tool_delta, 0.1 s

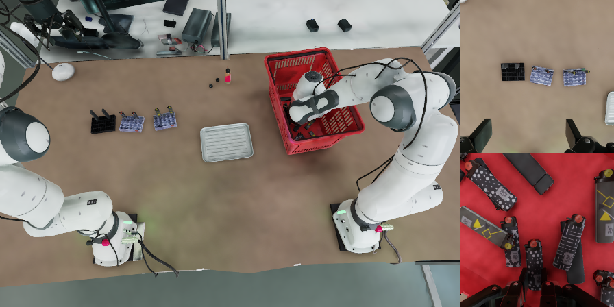R 293 1143 685, -7 100 0, 70 5 -71, 19. L -570 635 706, 1 100 -1, 99 -1 15, 88. Camera 1166, -1 91 41, 100 1 0

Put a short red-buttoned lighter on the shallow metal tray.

R496503438499499500481
